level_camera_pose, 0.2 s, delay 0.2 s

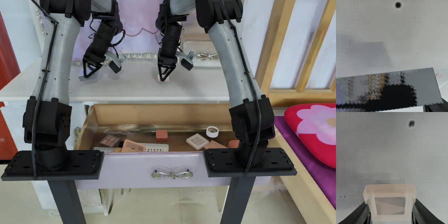R -9 378 834, -19 98 -3, 5 -2 -100, 41. L -284 361 822, -48 88 -4, 8 0 -100, 64. Camera 413, 1 55 84, 100 -3 0
R498595459481598497505498400041 L429590455452588496508500400064

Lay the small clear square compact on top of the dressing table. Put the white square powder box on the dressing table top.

R499598460481598498503499400031 L427594458450587498504500400054
